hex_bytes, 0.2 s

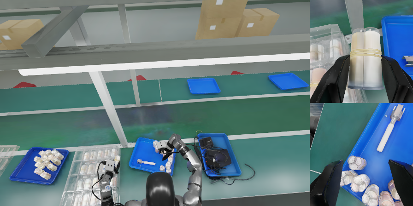R 22 948 370, -53 76 -37, -30 24 92, 54. L -283 961 341, 15 43 89, 98 5 -19, 37. Camera 1116, -2 74 67, 100 3 0

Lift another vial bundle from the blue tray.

7667B38368366BC60E54678C56B7AA9176676E8C29
